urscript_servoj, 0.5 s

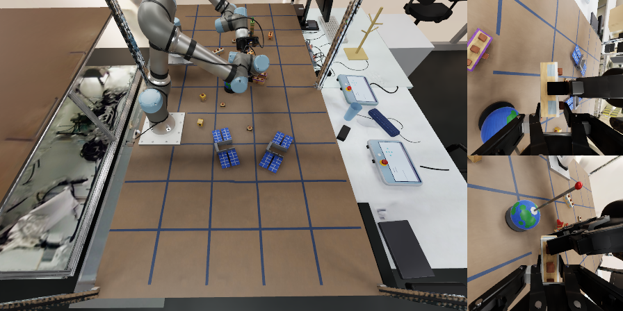R joints 89 -72 106 -115 -46 184, 535 -69 172, -11 71 -70, 21 70 68, 32. L joints -103 -108 -113 -30 48 -28, 499 -63 183, 9 -70 -71, 10 -70 71, 43. Camera 434 -1131 991, -1 49 -87, 100 -1 -1
servoj([1.5482, -1.2584, 1.8496, -2.0001, -0.7946, 3.2069]) # right
rq_move(162) # right
servoj([-1.7964, -1.8872, -1.9788, -0.5312, 0.8397, -0.4810]) # left
rq_move(129) # left

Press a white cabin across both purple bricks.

rq_move(254) # right
rq_move(59) # left
